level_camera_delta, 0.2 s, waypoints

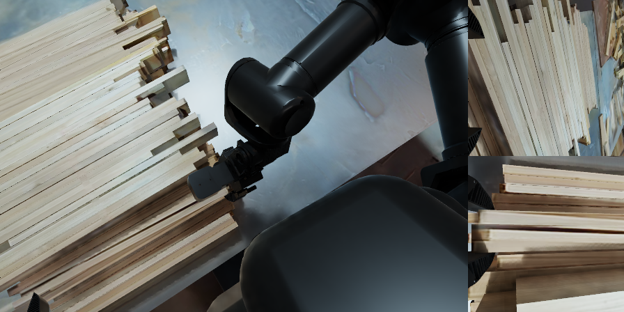R -22 674 84, -29 94 -16, -50 -1 86, 46. L -376 516 -118, -11 57 81, 99 -2 14, 94. Camera 787, 0 97 22, 100 0 0

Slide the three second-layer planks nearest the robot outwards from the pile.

R502495497500500500487
